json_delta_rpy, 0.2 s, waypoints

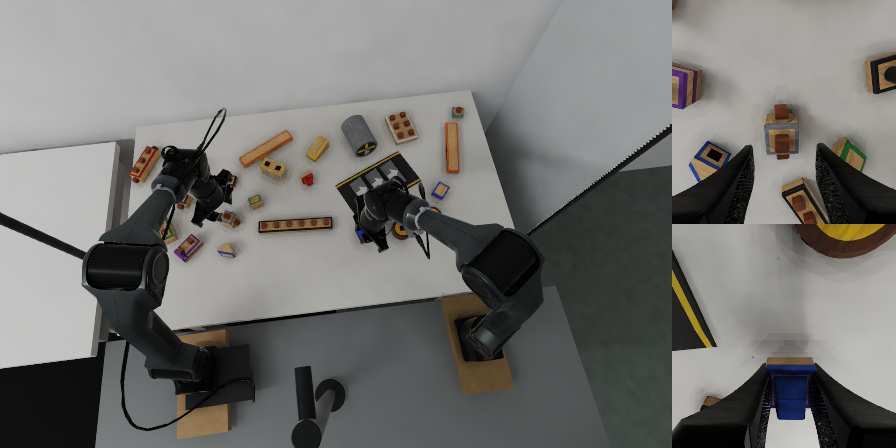R 267 -86 29, -4 22 -97, -95 -30 -3, 31. L 352 255 74, 1 -1 -100, 88 -48 2, 49. Camera -46 -5 908, 37 -2 -93, -9 -100 -2

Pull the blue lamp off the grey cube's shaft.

{"right": {"position": {"x": -7.9, "y": -7.6, "z": -11.2}, "rotation": {"roll": -1.1, "pitch": 1.3, "yaw": -0.5}, "grip": 0.00}, "left": {"position": {"x": -0.2, "y": 0.1, "z": -0.8}, "rotation": {"roll": -0.2, "pitch": -0.3, "yaw": 0.0}}}
